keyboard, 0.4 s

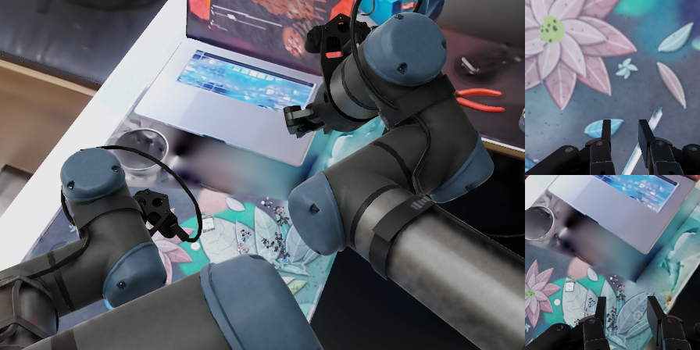R 74 707 631, -24 87 43, 95 13 28, 37. L -216 932 483, -2 100 0, 68 2 -73, 26. Camera 982, 0 79 61, 100 0 0

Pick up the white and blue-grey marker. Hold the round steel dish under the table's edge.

R> a74 f57 w47 q4 j3 L> a32 f1 s38 e19
